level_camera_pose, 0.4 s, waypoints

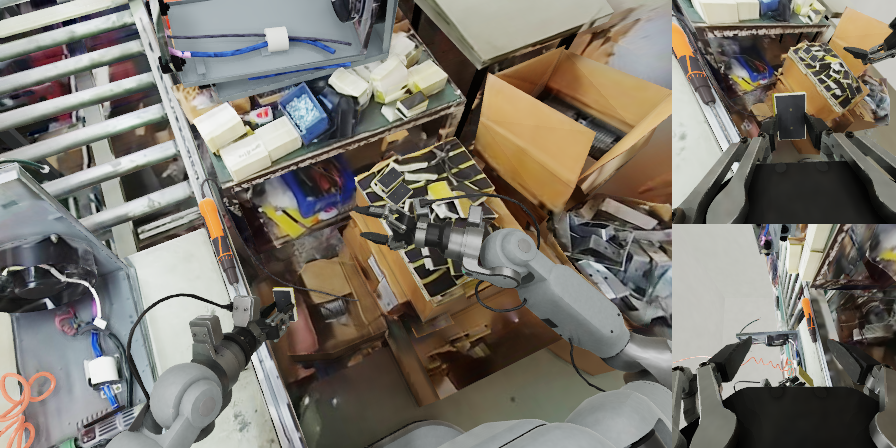R 42 807 397, -94 20 28, 18 98 -8, 100. L -108 877 240, 36 70 62, 92 -36 -13, 35. Camera 1012, 0 90 44, 100 0 0
R511702349406520528518598492100 L473719310536570562592464487035

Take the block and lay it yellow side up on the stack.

L482713329556540573583464457025
